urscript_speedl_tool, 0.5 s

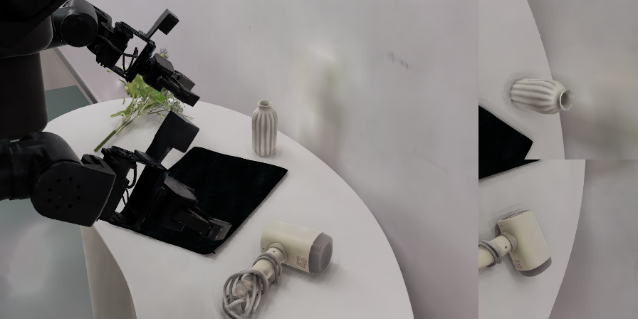R -41 580 863, 68 57 46, 54 3 -84, 107. L -106 588 1368, 78 61 12, 18 -4 -98, 81. Camera 736, 0 48 87, 100 0 0

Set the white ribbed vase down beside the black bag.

speedl(in_tool([0.000, 0.000, 0.000, 0.00, 0.00, 0.00]), a=5) # right
rq_move(0) # right
speedl(in_tool([0.055, 0.039, 0.134, -0.03, 0.08, 0.13]), a=5) # left
rq_move(44) # left
